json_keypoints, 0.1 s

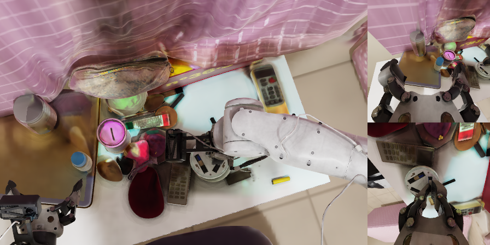R 368 -108 61, 5 23 -97, 98 -22 0, 3. L 351 233 216, 94 -17 -29, -17 -99 2, 120. Camera 186 -8 1288, 20 -4 -98, -21 -98 0
{"right": {"points": [362.6, -134.8, 178.1, 357.0, -105.1, 61.3, 379.6, -110.2, 61.3]}, "left": {"points": [237.6, 253.7, 250.5, 338.8, 164.4, 217.3, 362.6, 302.5, 214.1]}}

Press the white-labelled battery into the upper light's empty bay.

{"right": {"points": [362.6, -136.0, 183.0, 356.7, -106.7, 66.3, 379.1, -111.7, 66.1]}, "left": {"points": [239.1, 249.8, 252.7, 338.5, 162.6, 215.5, 363.2, 294.0, 213.7]}}
